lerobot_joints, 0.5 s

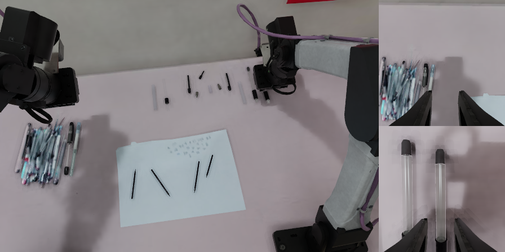R joints 2 118 74 -28 3 0, 436 -300 24, 31 -3 -95, 2 -100 4, 24. L joints -21 88 76 -52 -10 -20, 353 207 199, 45 1 -89, 3 -100 0, 24. Camera 2 -5 709, 43 -7 -90, -13 -99 2
{"right_j1.pos": 2.3, "right_j2.pos": 117.9, "right_j3.pos": 73.7, "right_j4.pos": -27.9, "right_j5.pos": 2.5, "right_j6.pos": 0.4, "right_grip.pos": 27, "left_j1.pos": -20.6, "left_j2.pos": 88.5, "left_j3.pos": 75.6, "left_j4.pos": -52.0, "left_j5.pos": -10.0, "left_j6.pos": -20.0, "left_grip.pos": 27}

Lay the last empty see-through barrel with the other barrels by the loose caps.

{"right_j1.pos": -0.4, "right_j2.pos": 97.4, "right_j3.pos": 70.3, "right_j4.pos": -43.4, "right_j5.pos": -0.1, "right_j6.pos": -1.7, "right_grip.pos": 27, "left_j1.pos": -18.4, "left_j2.pos": 86.1, "left_j3.pos": 73.5, "left_j4.pos": -54.8, "left_j5.pos": -7.2, "left_j6.pos": -17.6, "left_grip.pos": 28}
